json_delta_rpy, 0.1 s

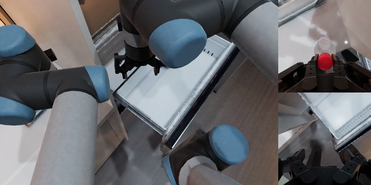R 324 -241 586, -5 4 -100, -66 -75 0, 85. L 504 -49 496, 0 0 -100, -37 -93 0, 27. Camera 146 -20 1057, 28 -33 -90, -78 -62 -2

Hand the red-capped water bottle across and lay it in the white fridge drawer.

{"right": {"position": {"x": -2.2, "y": 6.3, "z": -6.7}, "rotation": {"roll": 3.5, "pitch": 1.4, "yaw": -3.6}}, "left": {"position": {"x": -6.7, "y": 2.0, "z": 9.6}, "rotation": {"roll": -1.4, "pitch": 0.3, "yaw": 0.5}, "grip": 0.00}}
